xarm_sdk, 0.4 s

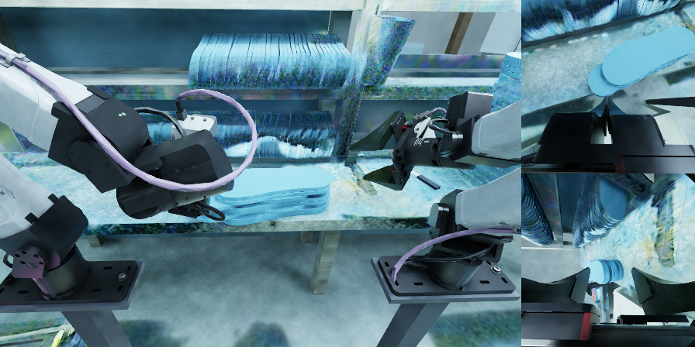R 237 -239 103, 73 57 -37, -2 -53 -85, 87. L 118 98 98, 84 -24 -48, -28 -96 -1, 0. Camera -261 11 407, 83 -3 -56, -3 -100 1
right.set_servo_cartesian([237.0, -238.9, 102.7, -113.8, -22.4, -42.8])
right.set_gripper_position(850)
left.set_servo_cartesian([118.2, 98.4, 98.2, -179.3, -61.1, -16.7])
left.set_gripper_position(0)

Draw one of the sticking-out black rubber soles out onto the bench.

right.set_servo_cartesian([239.1, -229.0, 107.7, -109.2, -20.5, -42.7])
left.set_servo_cartesian([112.9, 58.8, 62.2, -181.9, -70.8, -14.6])
